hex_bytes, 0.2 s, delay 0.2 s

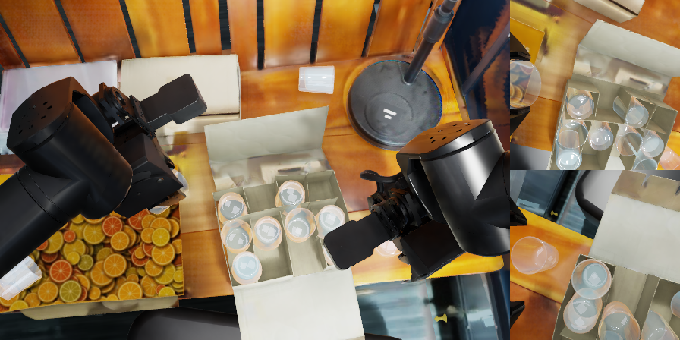R 204 862 165, 0 100 0, -48 0 88, 73. L -128 848 234, 35 93 -9, 37 -23 -90, 45. Camera 974, 0 96 29, 100 0 0

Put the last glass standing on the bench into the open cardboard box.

80580380B80E7FB8034DC9358A089E84AA8D8D7B18
